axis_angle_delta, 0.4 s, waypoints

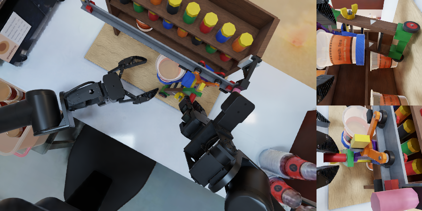R 425 -151 245, 50 22 -84, -1 -96 -26, 23. L 459 -11 197, 76 -64 -13, 65 76 0, 91. Camera 303 -47 840, 12 -4 -99, 47 -88 9

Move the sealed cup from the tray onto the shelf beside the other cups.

right position: 0.0 -0.4 0.0; rotation: -0.40 -0.18 -0.90 0.1; gripper: 2.2
left position: 0.0 -0.4 0.0; rotation: 0.19 0.92 -0.35 0.1; gripper: 9.1
